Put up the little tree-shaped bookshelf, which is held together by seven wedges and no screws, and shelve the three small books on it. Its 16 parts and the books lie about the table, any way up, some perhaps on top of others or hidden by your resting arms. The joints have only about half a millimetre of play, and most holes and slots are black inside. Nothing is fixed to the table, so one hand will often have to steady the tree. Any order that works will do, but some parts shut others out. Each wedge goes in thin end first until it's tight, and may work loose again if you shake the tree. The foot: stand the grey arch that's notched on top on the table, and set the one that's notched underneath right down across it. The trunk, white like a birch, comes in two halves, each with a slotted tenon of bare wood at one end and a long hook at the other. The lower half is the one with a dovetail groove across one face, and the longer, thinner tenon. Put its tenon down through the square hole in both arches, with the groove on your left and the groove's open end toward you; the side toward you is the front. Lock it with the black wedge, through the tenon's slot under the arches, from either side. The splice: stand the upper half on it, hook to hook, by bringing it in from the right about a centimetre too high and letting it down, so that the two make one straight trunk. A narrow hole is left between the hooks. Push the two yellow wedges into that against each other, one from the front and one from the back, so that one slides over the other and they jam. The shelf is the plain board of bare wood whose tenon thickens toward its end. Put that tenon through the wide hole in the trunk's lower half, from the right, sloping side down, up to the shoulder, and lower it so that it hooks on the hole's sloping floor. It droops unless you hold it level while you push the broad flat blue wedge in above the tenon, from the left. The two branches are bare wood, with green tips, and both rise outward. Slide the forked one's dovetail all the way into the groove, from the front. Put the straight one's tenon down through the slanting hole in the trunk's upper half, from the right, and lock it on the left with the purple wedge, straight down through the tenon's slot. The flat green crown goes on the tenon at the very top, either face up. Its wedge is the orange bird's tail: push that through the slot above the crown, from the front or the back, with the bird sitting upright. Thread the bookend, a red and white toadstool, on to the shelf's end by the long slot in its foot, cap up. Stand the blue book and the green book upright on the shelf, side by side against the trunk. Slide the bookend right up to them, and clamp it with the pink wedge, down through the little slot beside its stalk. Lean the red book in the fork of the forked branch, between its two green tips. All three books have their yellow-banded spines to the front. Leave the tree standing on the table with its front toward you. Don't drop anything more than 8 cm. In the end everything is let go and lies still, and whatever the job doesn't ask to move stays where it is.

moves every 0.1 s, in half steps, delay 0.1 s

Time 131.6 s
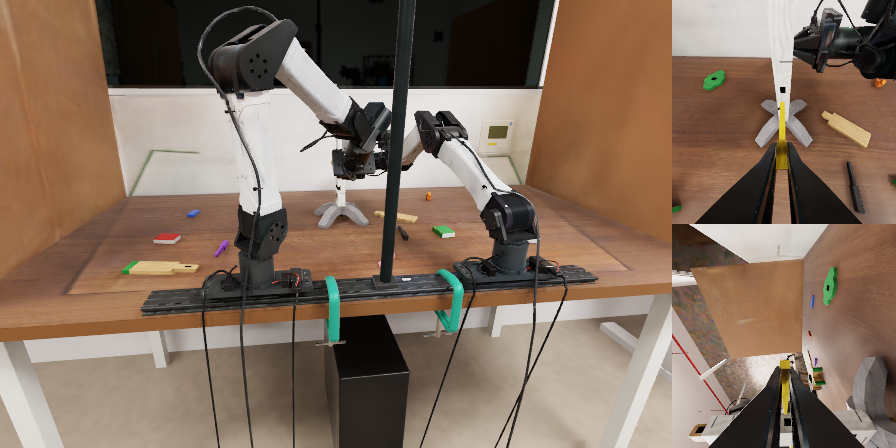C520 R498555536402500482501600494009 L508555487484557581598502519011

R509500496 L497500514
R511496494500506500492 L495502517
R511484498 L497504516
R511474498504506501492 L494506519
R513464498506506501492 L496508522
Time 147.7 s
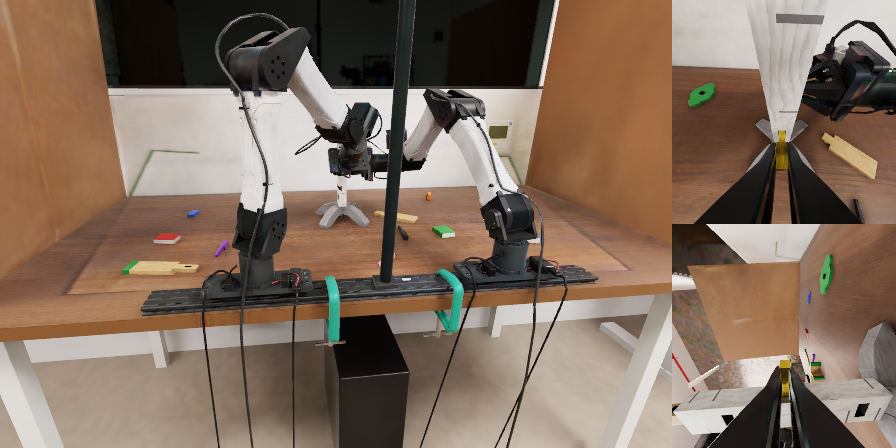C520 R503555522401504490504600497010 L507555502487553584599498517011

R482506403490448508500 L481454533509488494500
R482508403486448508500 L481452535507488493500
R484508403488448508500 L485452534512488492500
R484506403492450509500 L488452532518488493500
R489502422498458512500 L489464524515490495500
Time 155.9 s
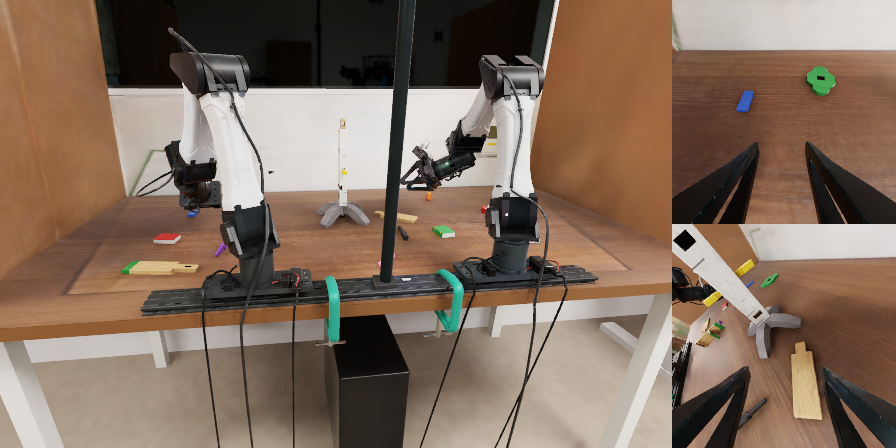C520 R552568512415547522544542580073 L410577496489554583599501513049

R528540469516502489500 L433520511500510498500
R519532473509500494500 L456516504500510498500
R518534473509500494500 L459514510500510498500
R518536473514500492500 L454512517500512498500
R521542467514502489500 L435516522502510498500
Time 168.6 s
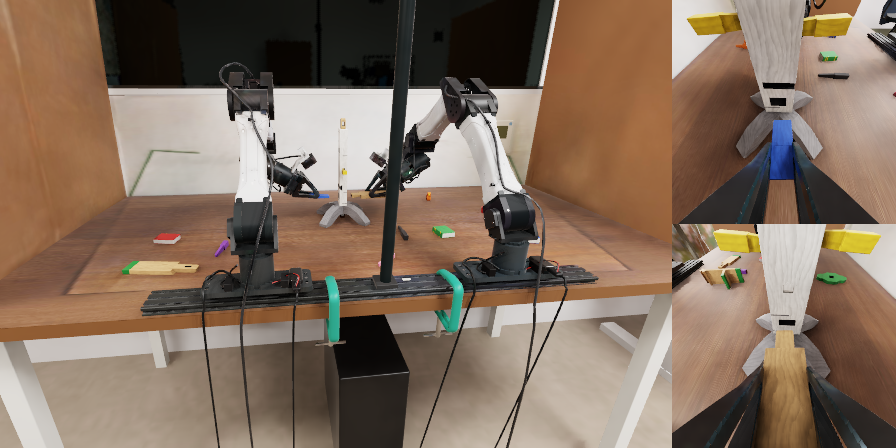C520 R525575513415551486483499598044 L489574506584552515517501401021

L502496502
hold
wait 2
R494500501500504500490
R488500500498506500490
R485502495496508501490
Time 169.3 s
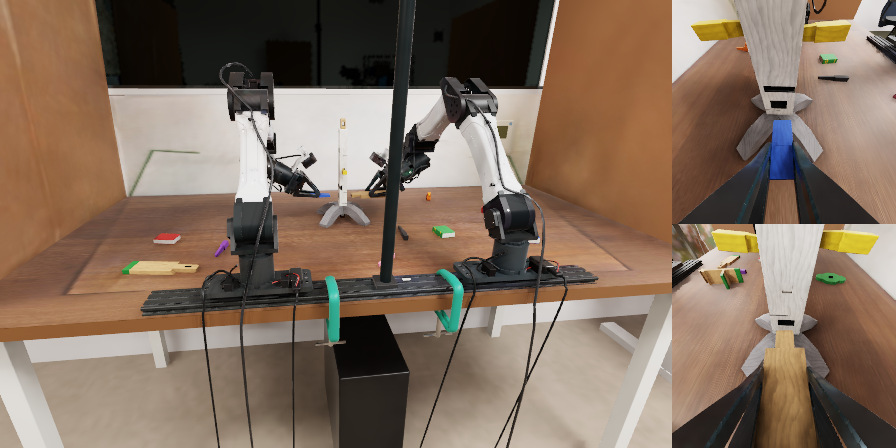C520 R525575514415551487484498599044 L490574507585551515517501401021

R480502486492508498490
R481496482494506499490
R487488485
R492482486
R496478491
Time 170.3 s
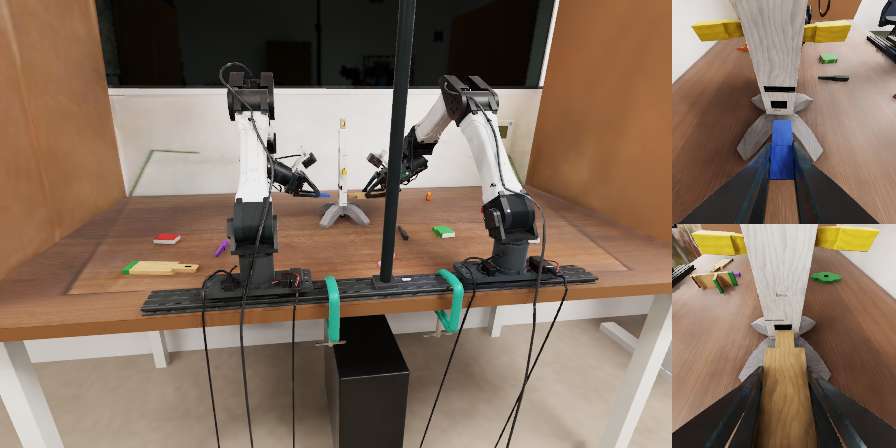C520 R522576513414550490488500599044 L490574507585551515517501401021

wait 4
R498500500
R494500499
R492500498
R490498498
R490498498
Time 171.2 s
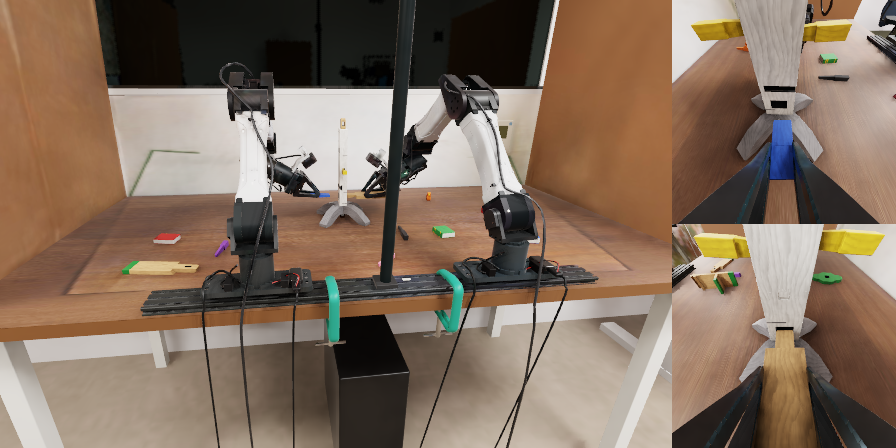C520 R522576513414550490488500599044 L489574507584551515517501401021

R490496500
R494498501
R496500501498500498490
R492494500504498503490
R490490500507494505490
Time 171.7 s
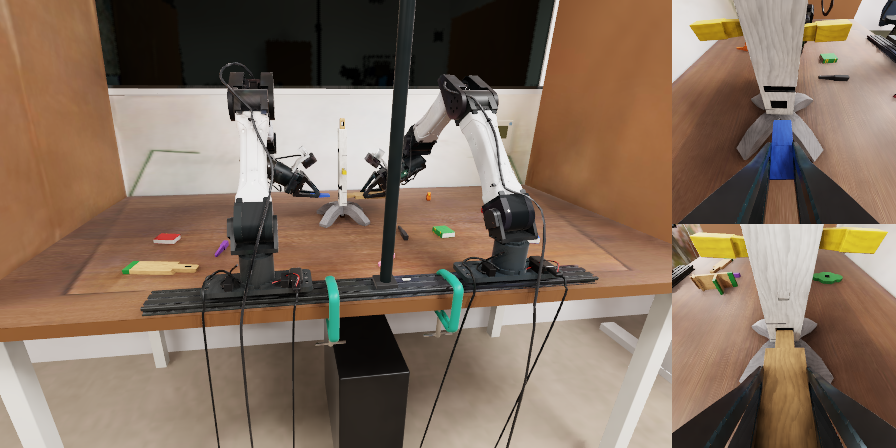C520 R521576513414551490488501599044 L489574507584551515517501401021

R489490494501494506490
R490490488497496506490
R492494490493498503490
R494498491492500498490
R493498497496500499490
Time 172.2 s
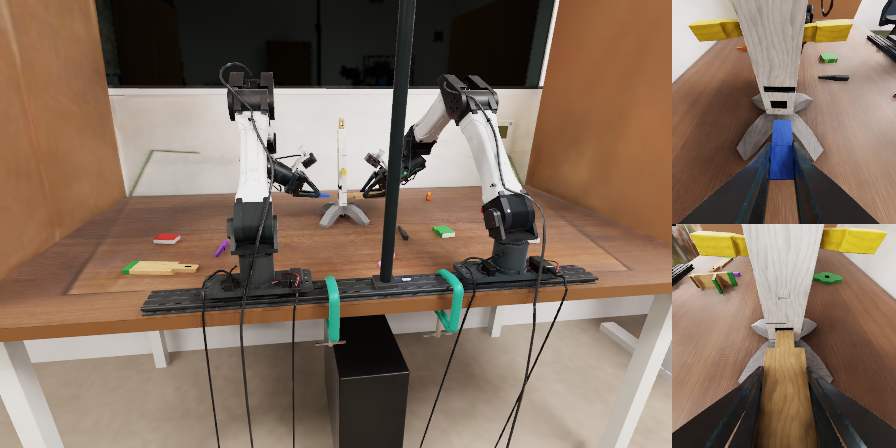C520 R521576513414551490488500599044 L489574507584551515517501401021

R491496504502500500490
R489492502506496503490
R488490500507494505490
R487490495505494507490
R488490489499494506490
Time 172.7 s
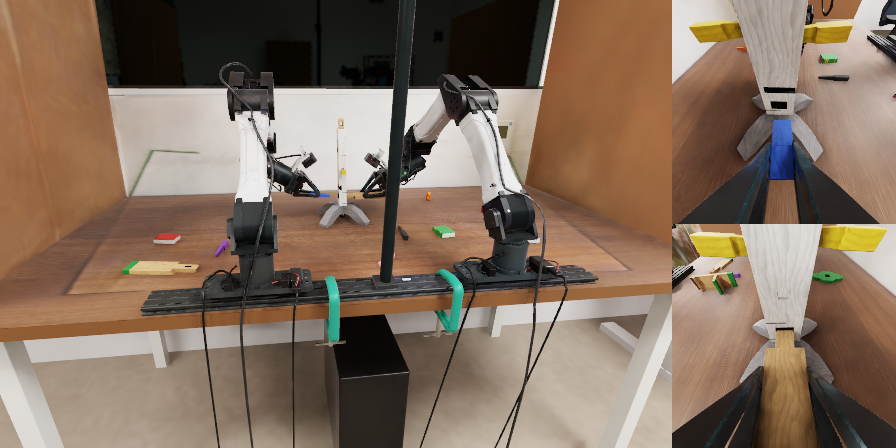C520 R521576513414551490489501599044 L489574507584551515517501401021

R487492493499496504490
R488496500502498502490
R486496499
R484494499
R488496498
R490496498
R490496498
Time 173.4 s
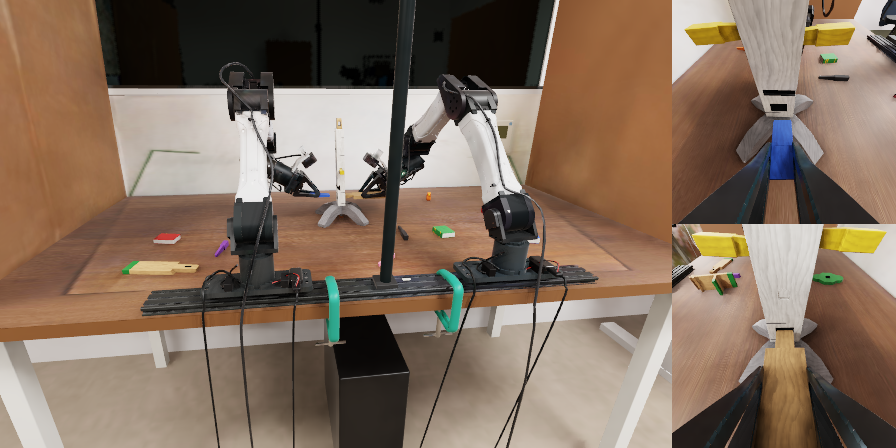C520 R520576513414551490488500599044 L489574507584551515517501401021

R490496498
R492496498
R492496498
R496496499
R496496499
R496496501
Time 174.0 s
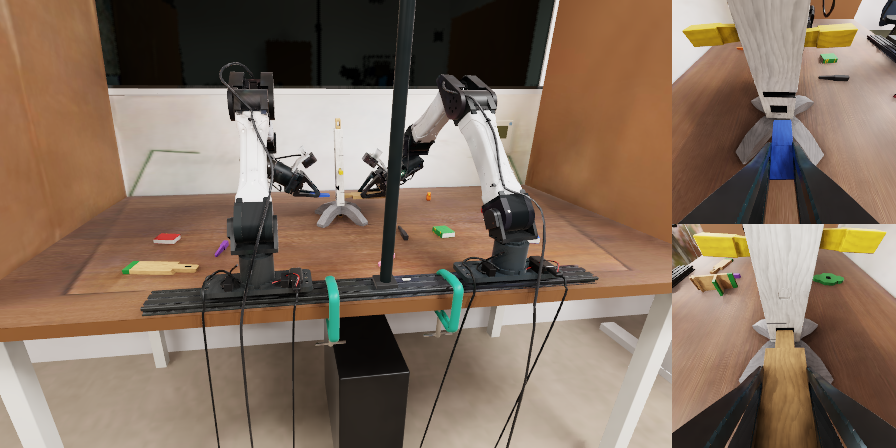C520 R519576512414551489488500599044 L489574507584551515517501401021

R498496502
R498496502
R498496502
R498496502
R500496502
R500496502
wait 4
R502502502
R504502503
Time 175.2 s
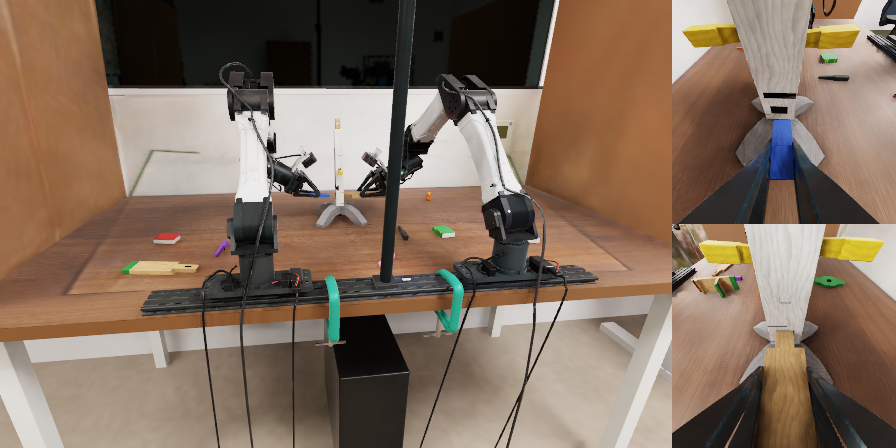C520 R518575512414550489487500599044 L489573507584551515517501401021

R504502503
R502502502
R502502502
R502502502
R501504504
R501504504
R501504504
R500504502
R500506502
R498506502
R496506501
R494506501
R492506500
R492506498
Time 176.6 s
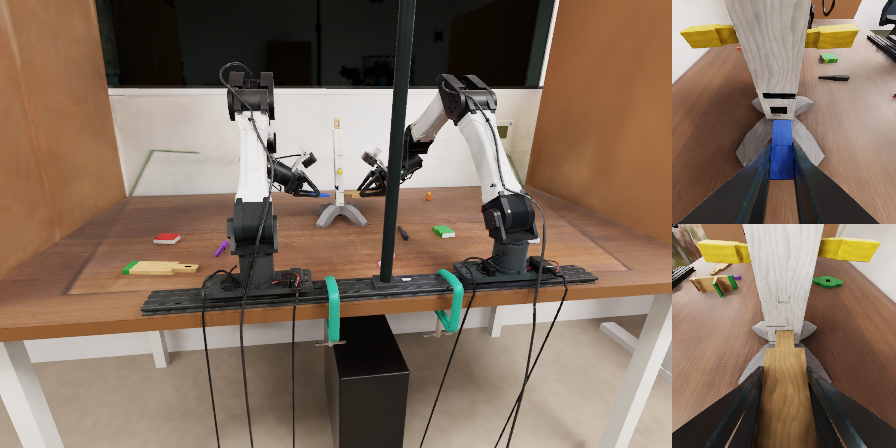C520 R518575513414550489487499599044 L489573507584551515517501401021

R492504498
R493506497
R494506497
R494506497
R494506497
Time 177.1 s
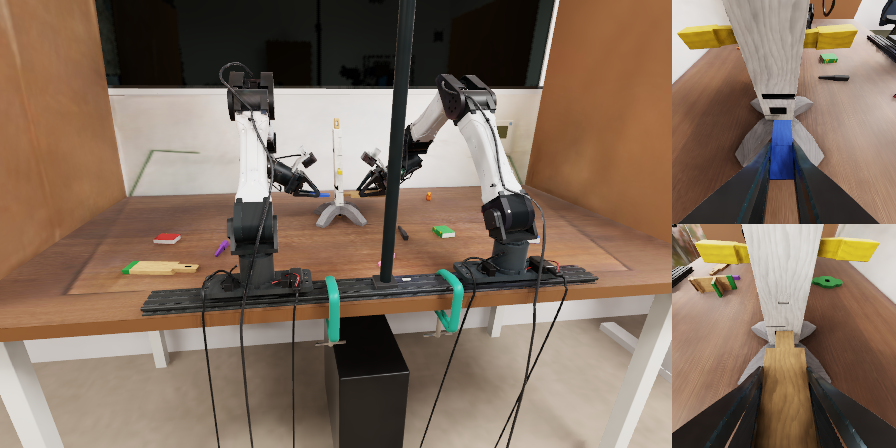C520 R518575513414550490488499599044 L489573507584551515517501401021

R494506497
R496506497
R498504498
R498504498
R498504498
R500504498
R500504498
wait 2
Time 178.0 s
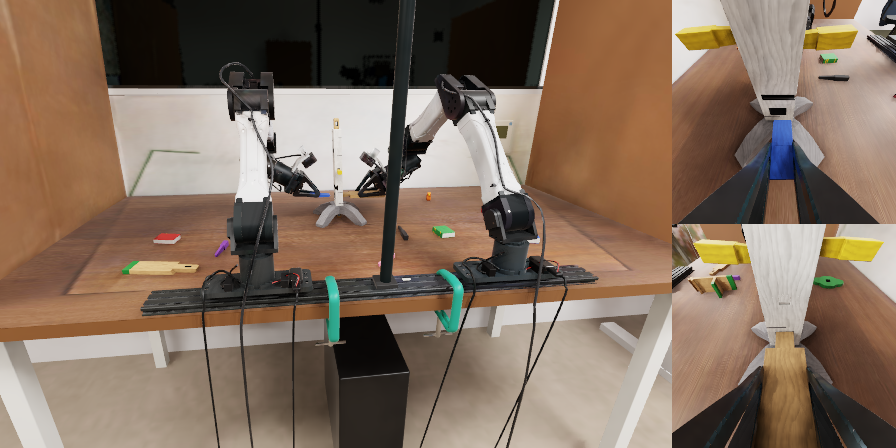C520 R517575513414550489487499599044 L489573507584551515517502401021

hold
hold
hold
hold
hold
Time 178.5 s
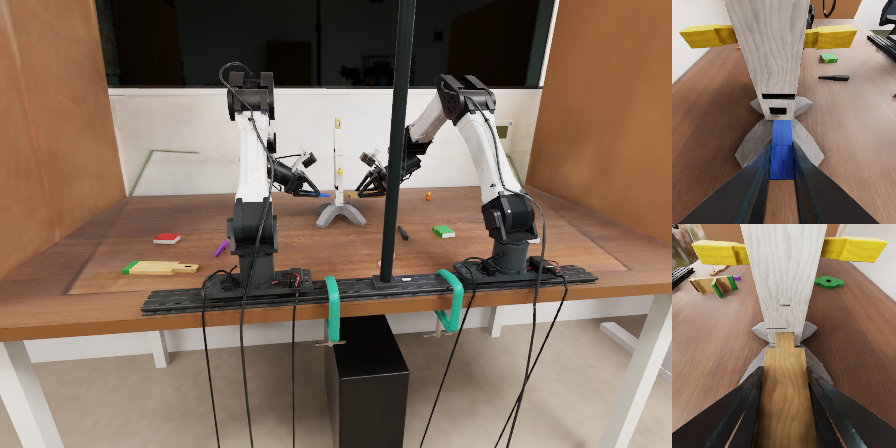C520 R517575512414550489487500599044 L489573507584551515517502401021

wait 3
R494502499500500498490
R490502500
R484502499503498496490
R480502498
R484502501
R484502499
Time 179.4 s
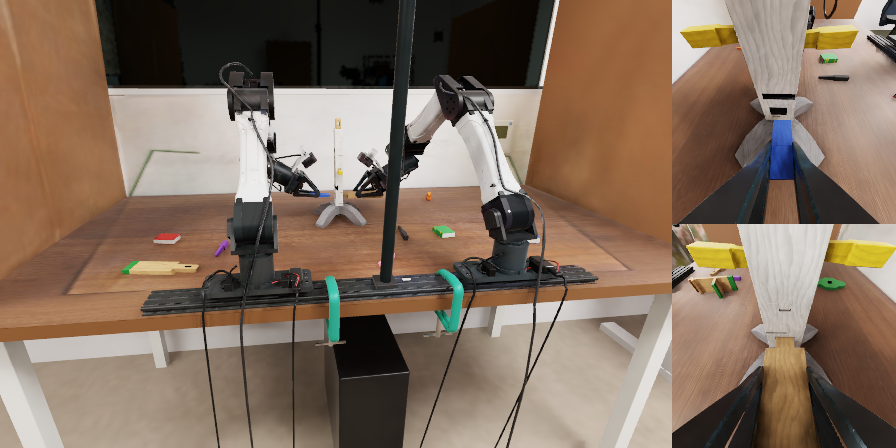C520 R515575512414550489486499599044 L489573507584551515517502401021

R484504499
R488504500
R490508500
R490510500
R492510500
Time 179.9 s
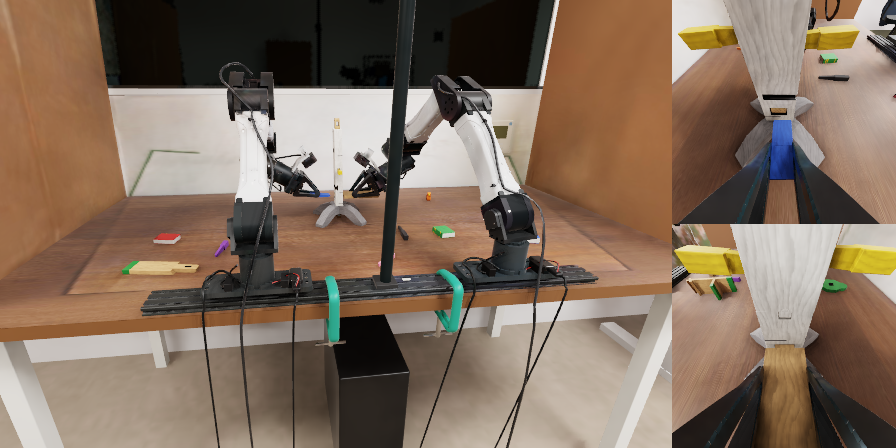C520 R512575512414550488486498599044 L489573507584551515517502401021

R496508499
R498508500
R498508500
R500508500
R500508500
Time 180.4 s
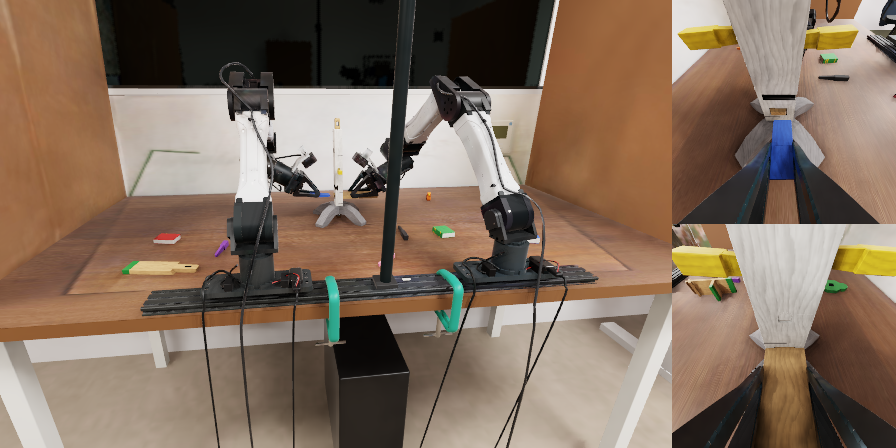C520 R511575512414550488486499599044 L489573507584551515517502401021

R500508500
R500508500
R500508500
R502506498
R502504498
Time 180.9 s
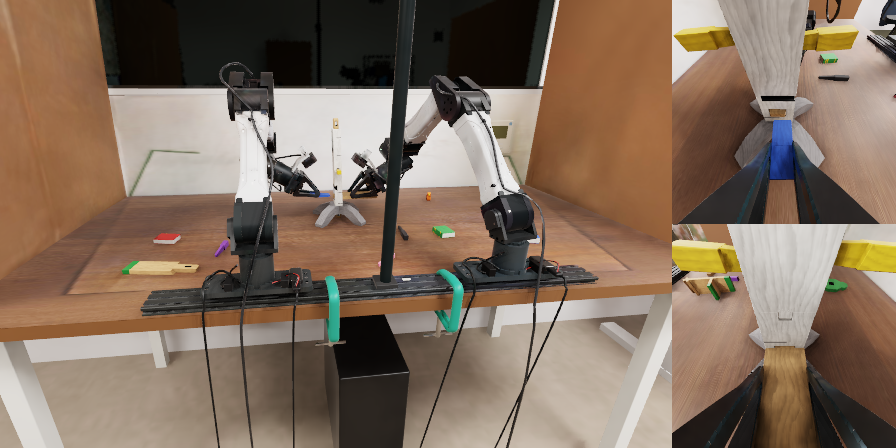C520 R511576512415551489486498599044 L489573507584551515517502401021

R502504498
R502504498
R502504498
R502504498
R502504498
R502504498
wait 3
L504500503
L507500507500502498490
L510500512498504498490
L511500514498504498490
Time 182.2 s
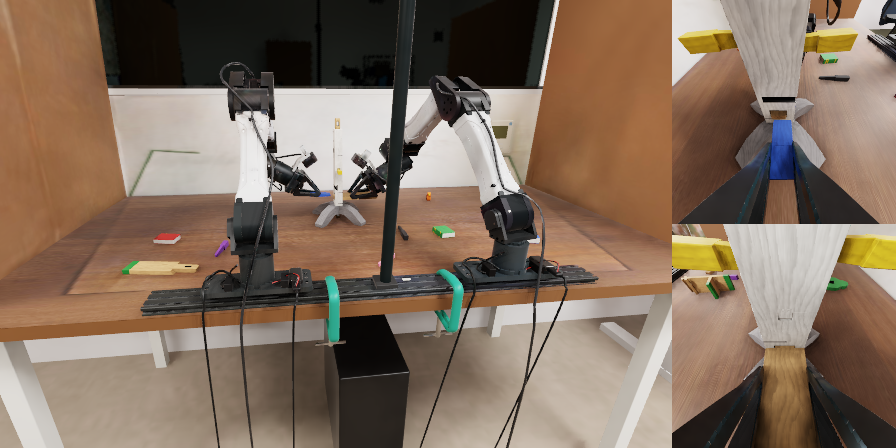C520 R511576512415551489486498599044 L490572508584551516517503401021

L511512508494504497490
L507526497491502496490
L503532494491502496490
L501532494491502496490
L503530494491502496490
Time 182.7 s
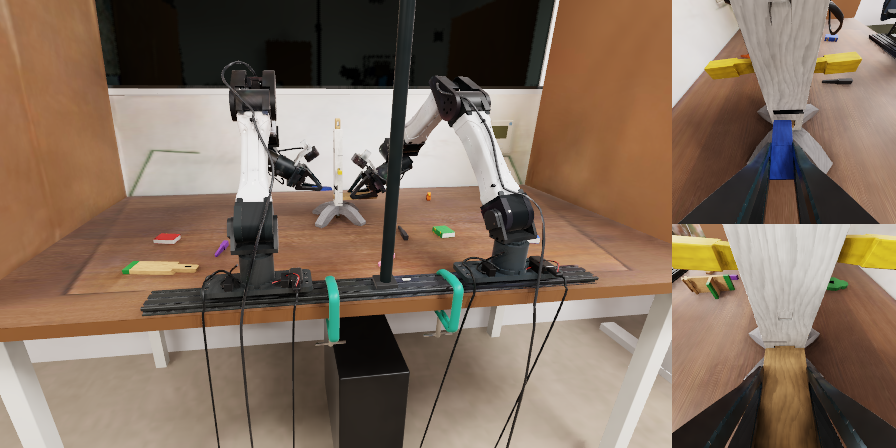C520 R511576512415551489486498599044 L491569510584551516515506401021

L503528494493502497490
L503522494494500497490
L503510496
L501506494
L501506494
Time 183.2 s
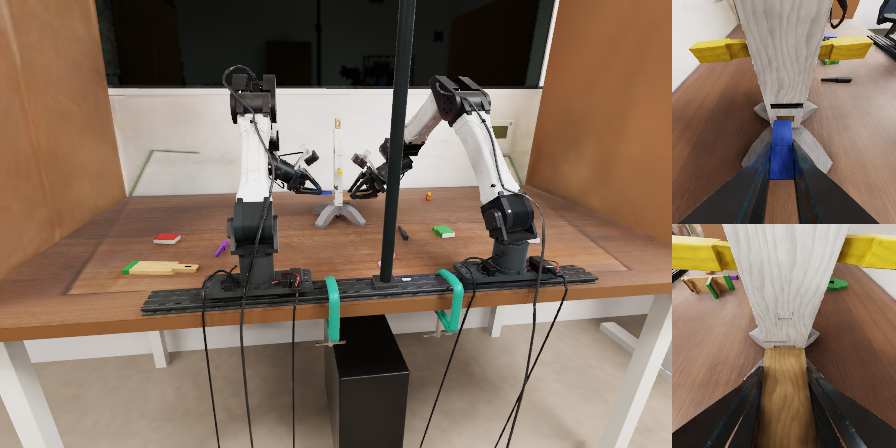C520 R511576512415551489486498599044 L491572510585551514515503401021

L501506494
L501508494
L501506496
L500504498
hold
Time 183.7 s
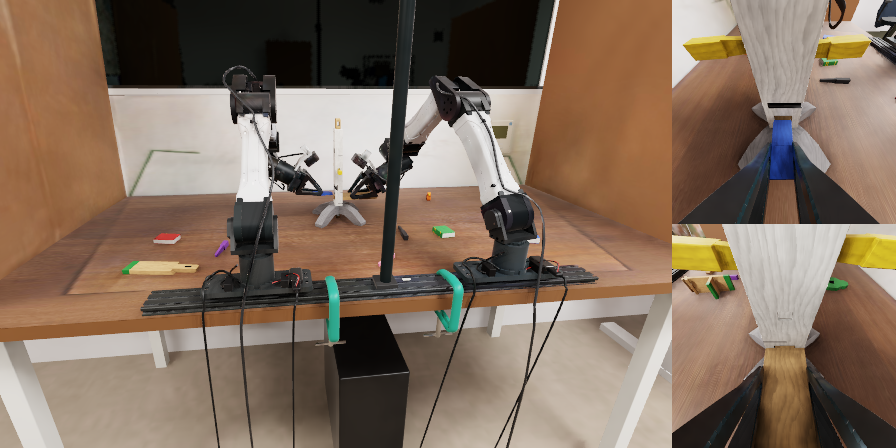C520 R511576512415551489486498599044 L491573509585550514515502401021

hold
hold
hold
L504500503500502500507
L506500503
L509500504
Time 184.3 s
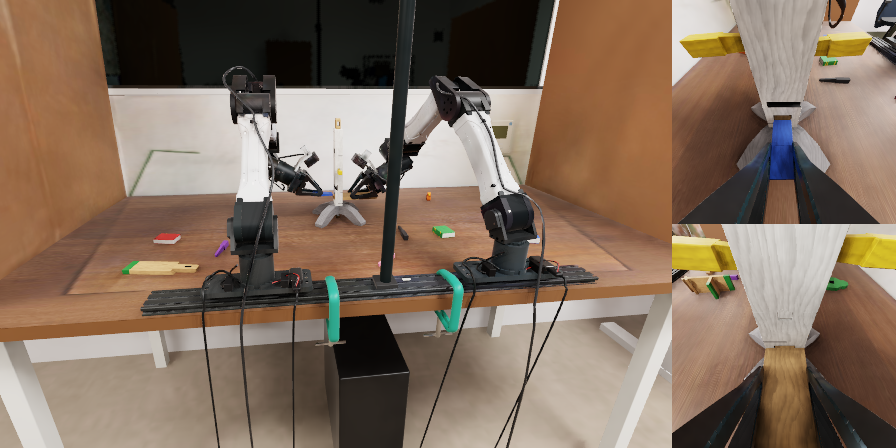C520 R511576512415551489486499599044 L492574509585550513515501401022

L509496506502504500500
L511494506
L513492509
L517492509
L519492508
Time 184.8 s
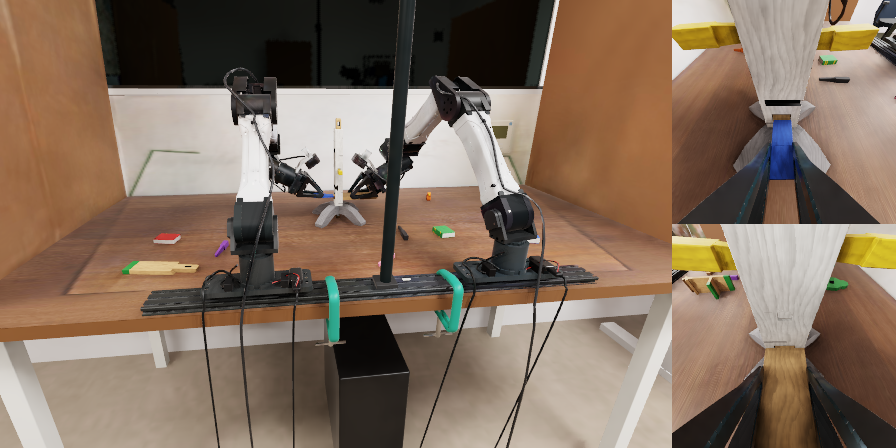C520 R511576512415551489486499599044 L492574509585550512514500401022

L519492508
L517492507
L517492507
L517492507
L517492507
L515492507
L515492507
L515492507
L509492506
L503492507
L499494506504502501500
L493494507
L491494504
L491492506
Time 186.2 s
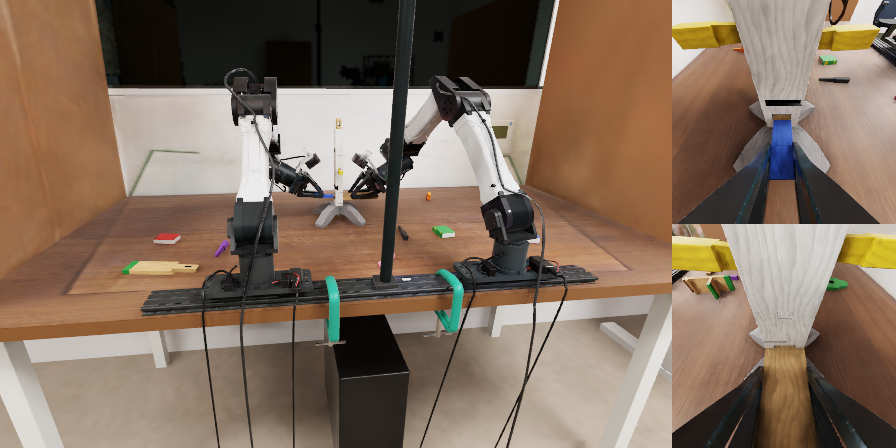C520 R512576512415551489487499599044 L492575509585551512514500401022

L491488506
L491488506
L491490506
L491490506
L491490506
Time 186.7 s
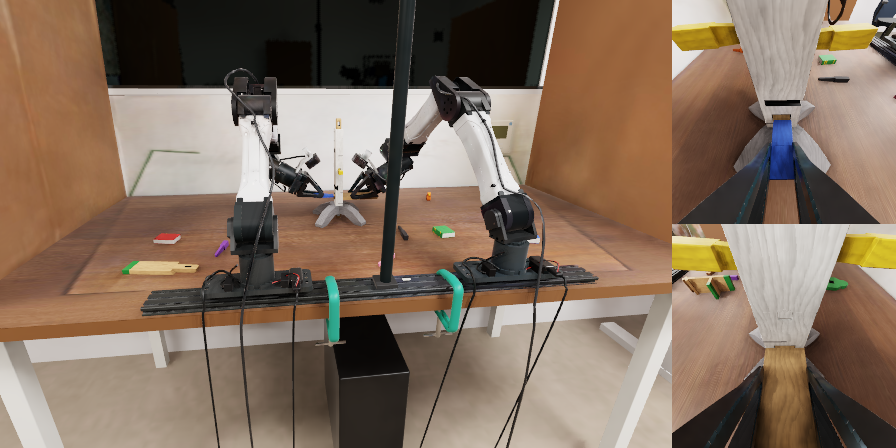C520 R512576512415551489487499599044 L492574509586551512513500401022

L491490506
L491492506
L493494507
L495496503
hold
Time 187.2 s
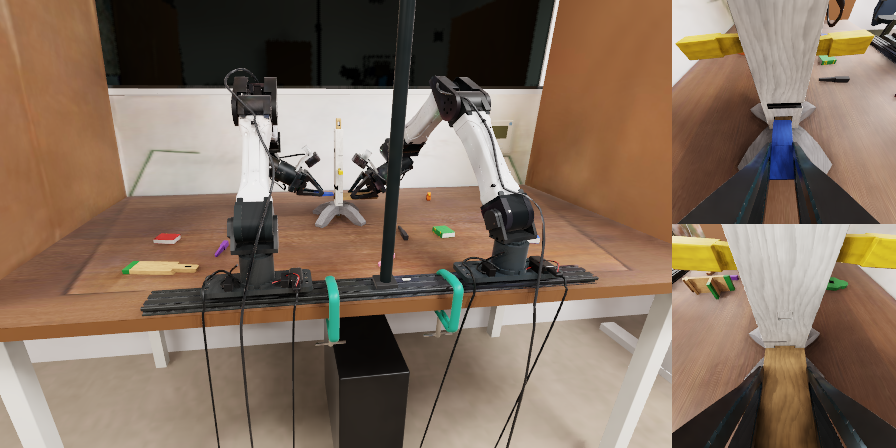C520 R512576512415551489486499599044 L492573509585550512512502401022

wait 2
L504500501
L510500500500502500500
L512500500
L510500500500504500500
L510502500
L511504498
L511504496
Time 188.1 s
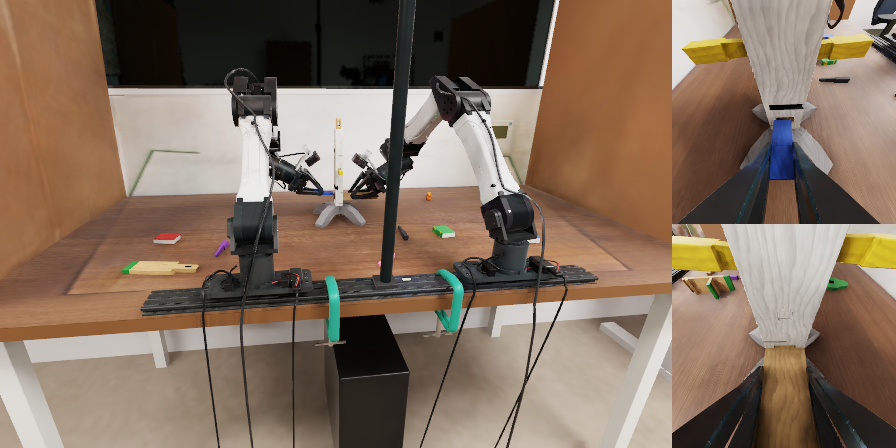C520 R512576512415551489486499599044 L492573510585550512512503401022

L515504499502504500500
L516504499
L518504500504504501500
L519504498
L515504499
L513504494
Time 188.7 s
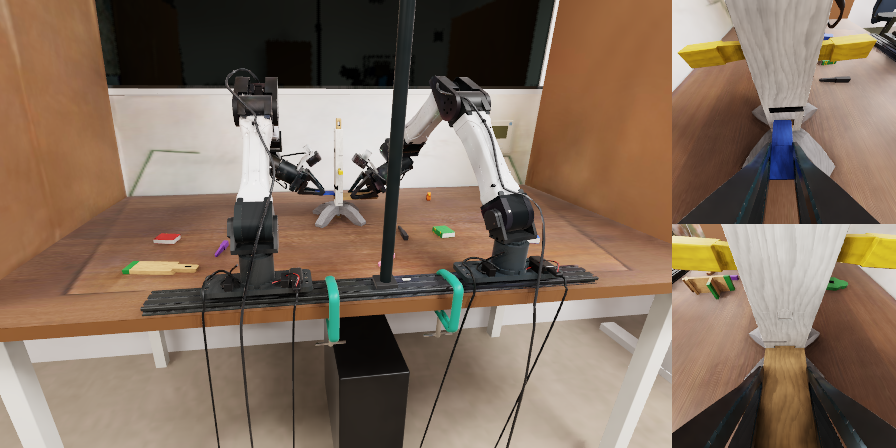C520 R512576512415551489486499599044 L493573510586550512511504401022

L513504494
L513504494
L513504494
L513504494
L512504492
L512502492
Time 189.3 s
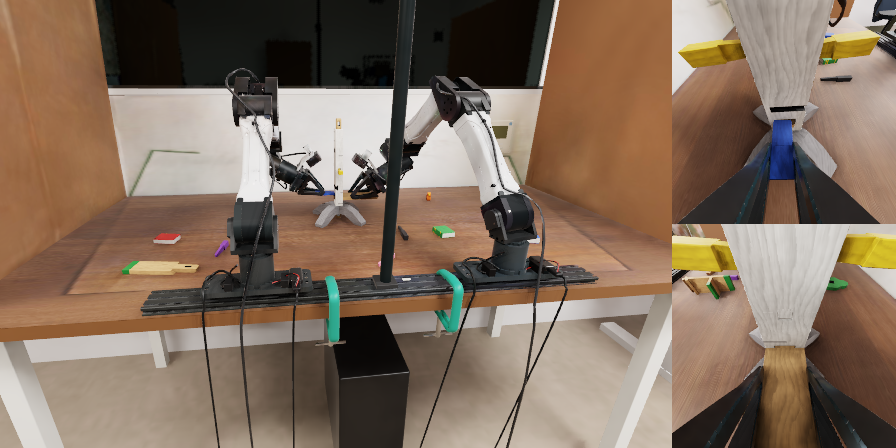C520 R512576512415551489486499599044 L493573510585550512511505401022

L512502492
L511500494
L511500494
L511500494
L505500495
L498498498498500500500
L494498499
L494498497
L494498497498498500500
L495498495496498499500
L495498493
L495498493494498499500
L495498493494498499500
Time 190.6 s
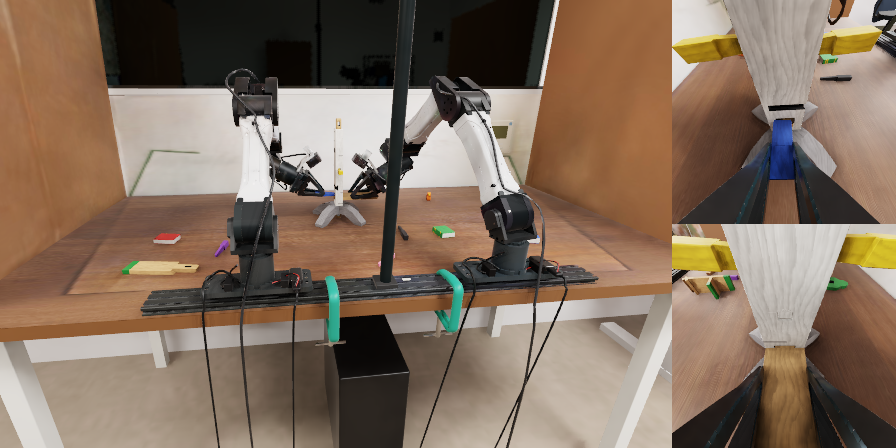C520 R512576512415551489486499599044 L493574510585550512511505401022

L495496493
L495496495
L495496495
L495496495
L494496499
L492498500
L489498502
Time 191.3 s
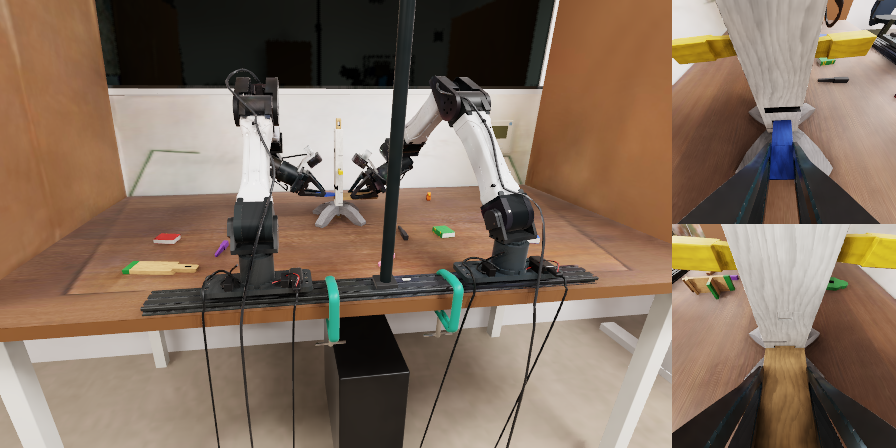C520 R511576512415551489486499599044 L494574509586550511511502401022

L490498500
L492498500
L494498501
L496498501
L496498501
L496498501
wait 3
L508498502
L516498501501498504500
L522498500
L524496503499496504500
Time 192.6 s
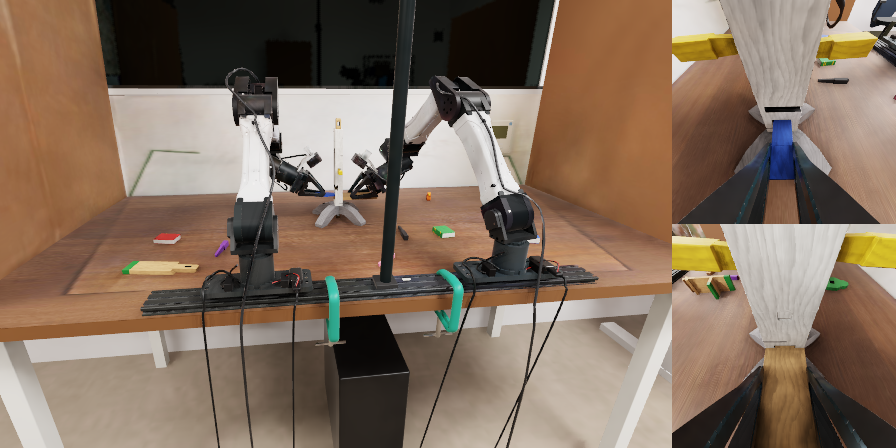C520 R511576512415551489486499599044 L493574509586550512513501401022

L530498504
L530498502
R489492496501496504490 L535492499500504500500
R478484490500492508490 L542488496503506496500
R467476483504488513490 L554480494503510494500
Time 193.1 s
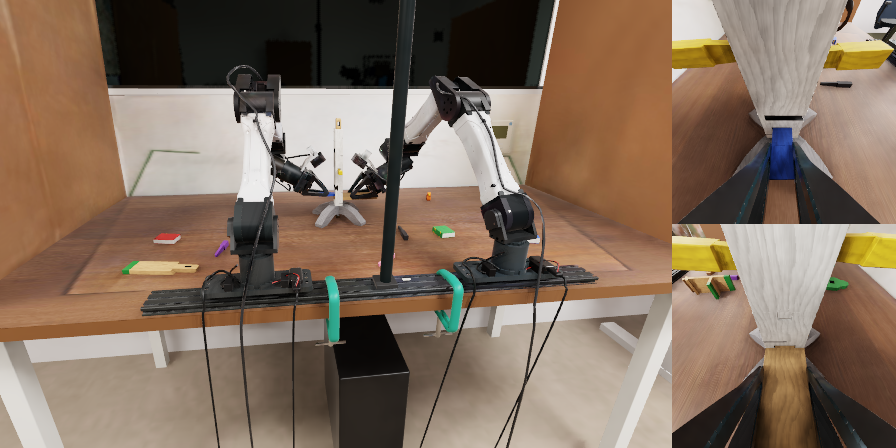C520 R511576512415551489486499599044 L496574509585551513515500401022

R456468477509486518490 L565476490503514494500
R448464474510482522490 L571472489503516493500
R443460469510480524490 L579468491506516491500
R449462468504482521490 L575470490505516483500
R453462470498482520490 L569472489503516476500
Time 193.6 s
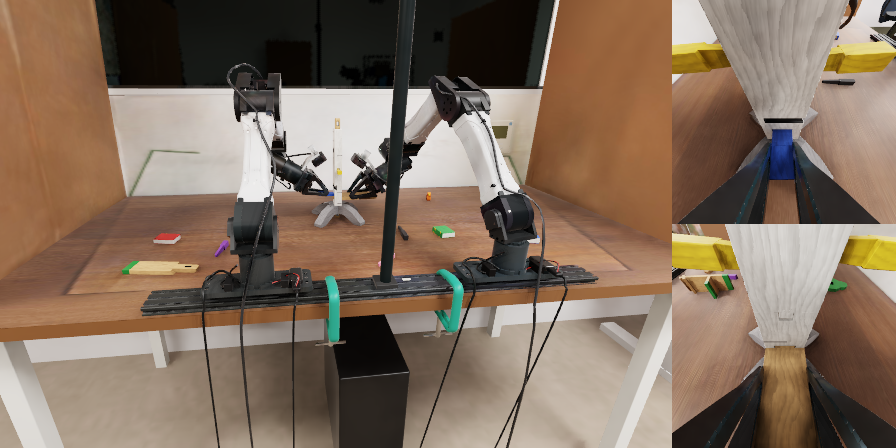C520 R511576512415551490486497599044 L496573510584553514515502401022

R453462470494482519490 L570474487503516472500
R453462470492482521490 L568476487503516466500
R455462471496482522490 L572476486502516470500
R456464473500484520490 L574476484501516474500
R469472480503488517490 L558480487501512482500
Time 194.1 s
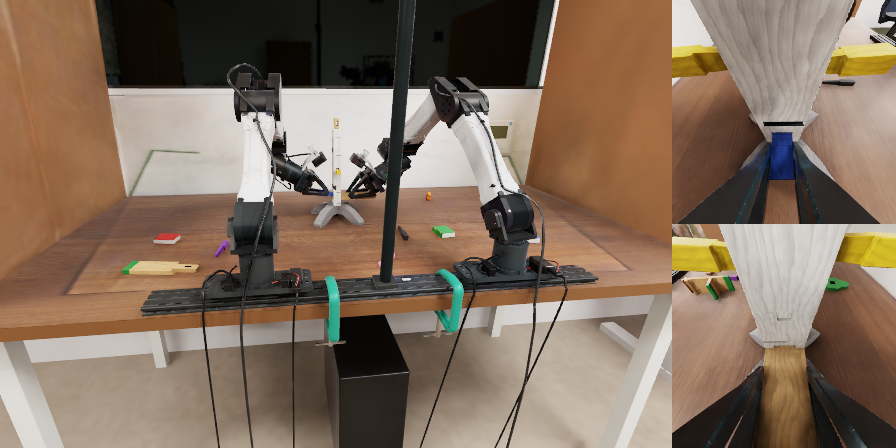C520 R510576512415551488486499599044 L496573510584552514515502401022

R481476484501492515490 L545482490500510488500
R486480487502494513490 L538486493500508490500
R492484488502496511490 L532488494502508492500
R498488491500496508490 L527490497501506494500
R502490492501498506490 L523492498501506494500
R505492495501500504490 L518494500501504496500
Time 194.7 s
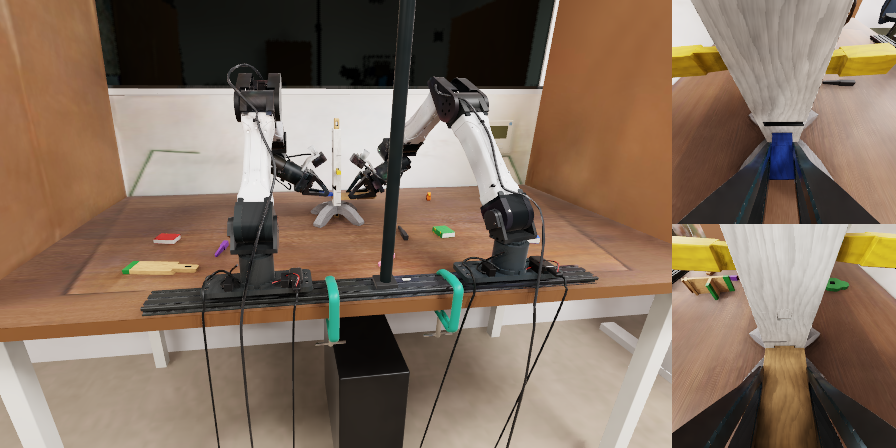C520 R510576512415551488486499599044 L496574510584552514515502401022

R509496498 L515494499
R513498498500502502490 L510496500502502498500
R516500501500504500490 L506498501502502500500
R516500501 L506498501
R516500501 L506498501
R516500501 L506498501
R516500501 L506498501
R513500498 L506498501
R511500498 L506498501
R511500498 L506498501
R508500500 L504498503
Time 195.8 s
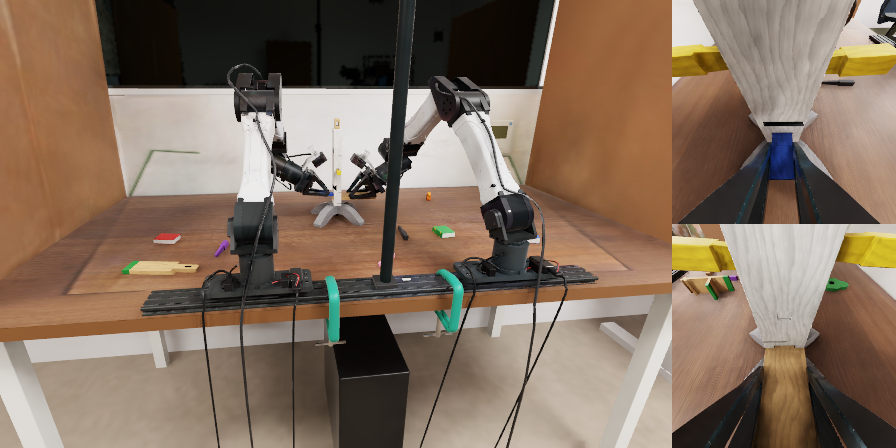C520 R510576512415551489486499599044 L497574509584552514515502401022

R506500499 L504500503
R506500501 L504498503
R506500501 L502498502
R504500501
R504500503
R504500503
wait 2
R484486497503494505490
R465472489506490511490
R467472492506492511538 L500500502500500500538
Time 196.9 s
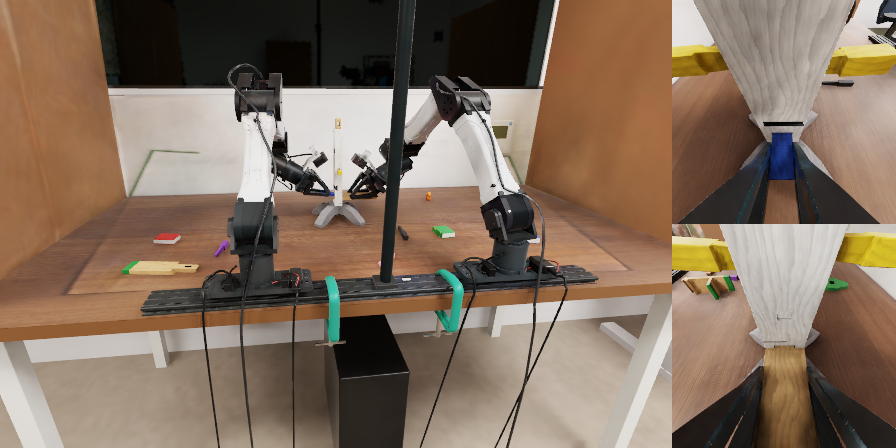C520 R511576512415551489486499599044 L497573509584552513514502401022

R471474490504492511538 L500500502500500500538
R473474493504494511521 L500500502500500500519
R473474493502494511500
R475472491500494510500
R475472493500494508500
